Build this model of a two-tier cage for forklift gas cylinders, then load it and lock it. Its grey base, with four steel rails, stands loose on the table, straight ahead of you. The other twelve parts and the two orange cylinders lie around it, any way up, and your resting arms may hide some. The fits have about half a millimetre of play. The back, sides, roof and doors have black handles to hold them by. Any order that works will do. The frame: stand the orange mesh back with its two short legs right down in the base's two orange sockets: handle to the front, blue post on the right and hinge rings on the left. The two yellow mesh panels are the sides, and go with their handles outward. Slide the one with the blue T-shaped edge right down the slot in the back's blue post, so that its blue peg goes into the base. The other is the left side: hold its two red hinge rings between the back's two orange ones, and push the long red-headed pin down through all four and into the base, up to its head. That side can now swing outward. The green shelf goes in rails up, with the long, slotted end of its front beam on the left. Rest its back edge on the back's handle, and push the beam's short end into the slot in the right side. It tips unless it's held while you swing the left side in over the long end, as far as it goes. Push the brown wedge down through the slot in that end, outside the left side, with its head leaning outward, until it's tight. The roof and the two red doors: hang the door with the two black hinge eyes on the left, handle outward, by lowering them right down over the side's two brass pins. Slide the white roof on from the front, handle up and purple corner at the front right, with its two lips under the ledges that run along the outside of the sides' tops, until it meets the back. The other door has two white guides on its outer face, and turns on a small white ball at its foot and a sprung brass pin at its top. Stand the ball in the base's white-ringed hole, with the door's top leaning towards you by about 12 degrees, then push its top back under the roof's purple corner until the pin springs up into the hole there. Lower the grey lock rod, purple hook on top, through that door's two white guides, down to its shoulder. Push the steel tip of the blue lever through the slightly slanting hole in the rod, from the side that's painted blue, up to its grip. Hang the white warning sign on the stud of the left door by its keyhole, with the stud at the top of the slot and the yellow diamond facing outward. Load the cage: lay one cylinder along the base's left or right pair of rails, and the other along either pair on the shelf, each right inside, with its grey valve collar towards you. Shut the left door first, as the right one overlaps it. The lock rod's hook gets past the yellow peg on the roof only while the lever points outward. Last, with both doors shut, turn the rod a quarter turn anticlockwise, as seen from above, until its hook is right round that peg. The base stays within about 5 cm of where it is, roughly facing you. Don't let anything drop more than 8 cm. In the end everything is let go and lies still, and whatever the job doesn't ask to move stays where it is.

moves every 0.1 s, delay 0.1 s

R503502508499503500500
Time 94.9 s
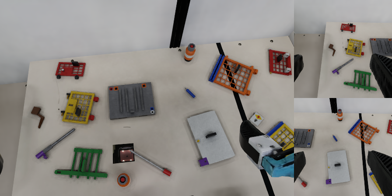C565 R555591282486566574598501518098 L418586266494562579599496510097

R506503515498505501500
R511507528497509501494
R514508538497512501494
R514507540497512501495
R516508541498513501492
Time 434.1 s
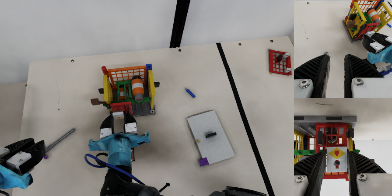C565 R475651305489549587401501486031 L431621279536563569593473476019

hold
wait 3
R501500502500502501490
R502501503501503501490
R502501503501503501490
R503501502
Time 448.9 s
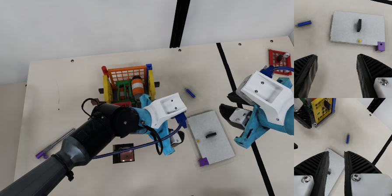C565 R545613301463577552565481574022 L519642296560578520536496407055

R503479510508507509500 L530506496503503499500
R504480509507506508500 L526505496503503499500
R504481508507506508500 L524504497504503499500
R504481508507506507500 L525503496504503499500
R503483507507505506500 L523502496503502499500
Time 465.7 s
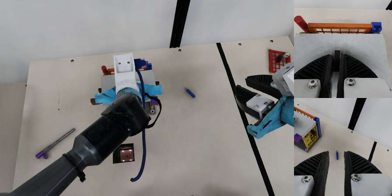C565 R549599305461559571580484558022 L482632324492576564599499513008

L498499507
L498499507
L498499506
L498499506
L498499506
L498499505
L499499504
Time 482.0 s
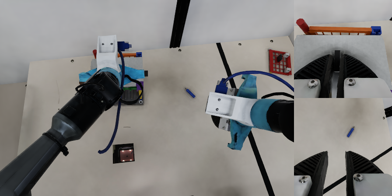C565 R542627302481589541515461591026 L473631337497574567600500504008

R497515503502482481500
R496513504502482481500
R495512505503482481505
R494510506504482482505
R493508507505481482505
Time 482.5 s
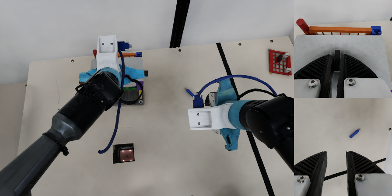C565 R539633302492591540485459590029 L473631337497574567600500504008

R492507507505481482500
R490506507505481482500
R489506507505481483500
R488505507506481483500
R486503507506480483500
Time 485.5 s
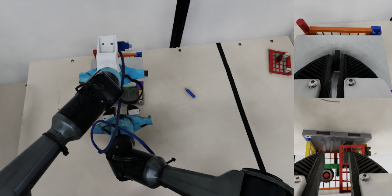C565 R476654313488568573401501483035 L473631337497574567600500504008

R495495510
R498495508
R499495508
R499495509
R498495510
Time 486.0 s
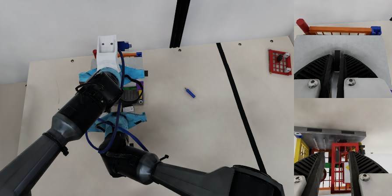C565 R472653315487567573402501481035 L473631338497574567600500504008

R501495508
R503495506
R505495505
R504495505
R504495505
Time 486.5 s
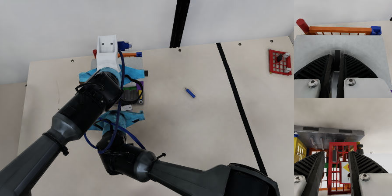C565 R471653316487567573402501481035 L473631338497574567600500504008

R504496504
R503498502
R501499501
hold
hold
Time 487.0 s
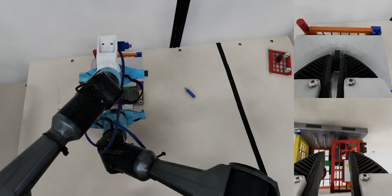C565 R472653317489567574401502483035 L473631338497574567600500504008

hold
R499502504499499501493
R498505509499499501493
R497508511499499501489
R495510509499498502492
R495510507499498502494
R494508506
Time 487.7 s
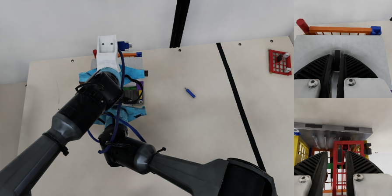C565 R472655320489567573401501484025 L473631338497574567600500504008

R495507506
R495505504
R495504505
R494505505
R494504504
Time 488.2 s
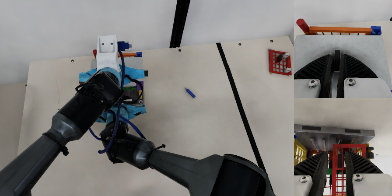C565 R472657323488568573401501483025 L473631338497574567600500504008

R495503502
R496501500
R496500500
R496500499
R496500500
R496501499
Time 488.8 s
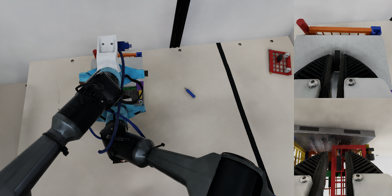C565 R471658323488568573402501483025 L473631338497574567600500504008

R498501500
hold
hold
hold
R500501500500500500475
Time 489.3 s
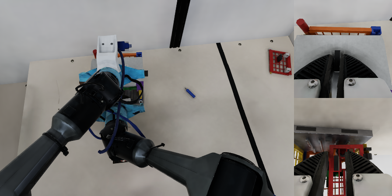C565 R471658323486567573402500482025 L473631338497574567600500504008

R500500500500500500475
R500500499500500500488
R500500499500500500494
R500500499500500500494
R500500499500500500494
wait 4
R499501499 L501500498
R498502498 L502499496500501500492
R499502498 L501501494
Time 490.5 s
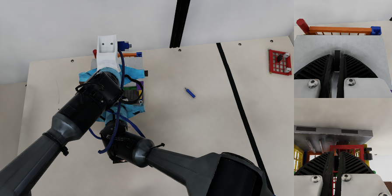C565 R471658323487567573402499482007 L473630338497574567600500504008

R499502499 L500502493500502501492
R500502499 L500502491
L500503490500502501492
L500503490
L501503490499502501492
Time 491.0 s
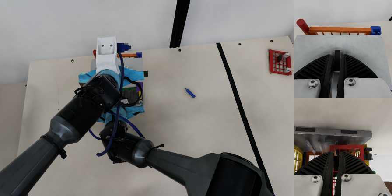C565 R470658323486567573402499482007 L473630337498573568600500503008

L501503491
L500504491
L500504491
L500504491
L500503493
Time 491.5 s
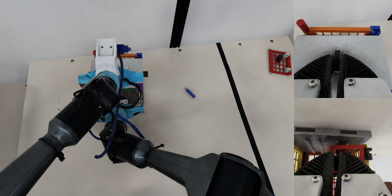C565 R470658323486567573402499482007 L473630336499573569600500502008

L500503495
L499503496
L499503497
L499502497
L499502498
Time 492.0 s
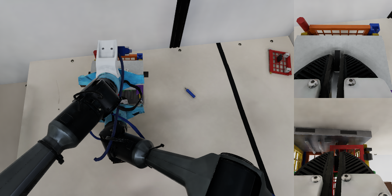C565 R470658323486567573402499483007 L473631335499573568600501501008

L499502499
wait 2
R500500499500502500494
R500500497500505500494
R500499495500511500494
R500498493500515501493
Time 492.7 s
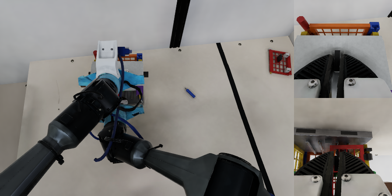C565 R470659323489567573401500485007 L473631334499574568600501501008

R500498494500512501494
R500498495500509501494
R499497496500509501493
R500496497500507502494
R500496498501504501494
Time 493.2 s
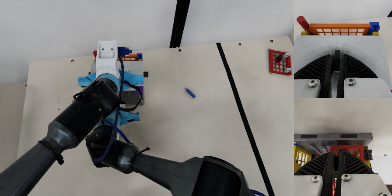C565 R470659321500567574400501499007 L473631334499574568600501501008

R500496500
R499496500
R499496500
R499496500
R499496500
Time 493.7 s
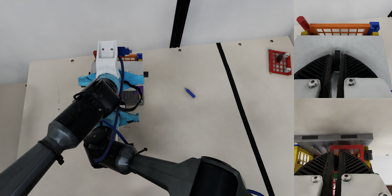C565 R470659320502567574400501501007 L473631334499574568600501501008

R499496500
R499497500
R499497500
R499498500
R499498501
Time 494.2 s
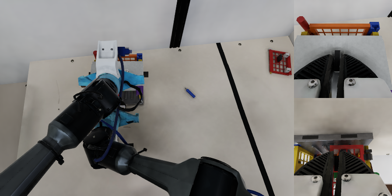C565 R470659320502567574400500502007 L473631334499574568600501501008

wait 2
R500500500
R499501500
R499502500501499500493 L500501500
R500504500502498500493 L500502500
R500506500 L500503499501500500492
R500508500501498499494 L500503499
R500508499 L501503499502501500492
R501509498 L501503499
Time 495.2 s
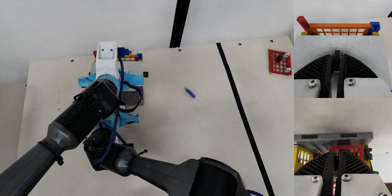C565 R470659320501565576400500502007 L473631334499573568600500501008

R501510498 L501503499
R501510498 L501503499
R501509498 L501503499
R501509498 L500503500
R501509498 L500502500
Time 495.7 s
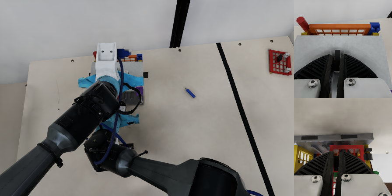C565 R470660320501564576400500501007 L473631334499572569600500501008

R501508498 L501502499
R501507499 L500502499
R500505499
R500504499
R500503499
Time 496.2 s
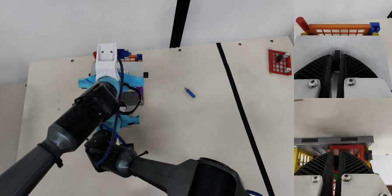C565 R471661320501565576400500501007 L473631334499572569600500501008

R500503499
R500503499
R500503499
R500502500
R500502500
R500502500
R500502500
R500502500
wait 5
L499501502
L498502504
L498502506
L498502508500499500492
L499501510
L500501511
L499501511
L499501510
L499501508
L499501506
